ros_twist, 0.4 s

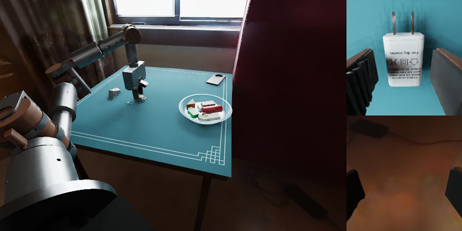R 651 -465 -364, 73 -1 -69, 1 -100 3, 72. L 572 663 33, 0 0 -100, -90 -44 0, 42. Base. Head 41 37. Camera 133 49 439, 61 53 -59, 65 -76 -1

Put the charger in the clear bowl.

right_twist: {linear: {x: 0.000, y: 0.000, z: 0.000}, angular: {x: 0.00, y: 0.00, z: 0.00}}
right_gripper: {position: 0.072}
left_twist: {linear: {x: 0.000, y: 0.002, z: -0.014}, angular: {x: -0.01, y: 0.00, z: 0.00}}
left_gripper: {position: 0.018}
cmd_vel: {linear: {x: 0.000, y: 0.000}, angular: {z: 0.000}}
head: {pan: 0.00, tilt: 0.00}
